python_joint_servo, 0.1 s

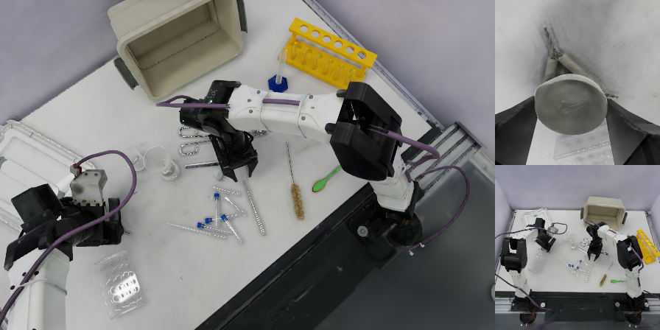R joints 29 124 97 -71 -8 48, 289 -84 53, -17 6 -98, 32 95 1, 30. L joints -7 113 78 -40 11 30, 391 243 35, 24 -21 -95, -63 -77 1, 64. Camera 149 5 791, 19 -15 -97, -64 -77 -1
right.servo_j([0.511, 2.165, 1.695, -1.235, -0.137, 0.840])
right.gripper.move(0.030)
left.servo_j([-0.128, 1.977, 1.366, -0.692, 0.185, 0.527])
left.gripper.move(0.064)

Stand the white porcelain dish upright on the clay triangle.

left.servo_j([-0.127, 1.975, 1.373, -0.681, 0.182, 0.528])
left.gripper.move(0.054)
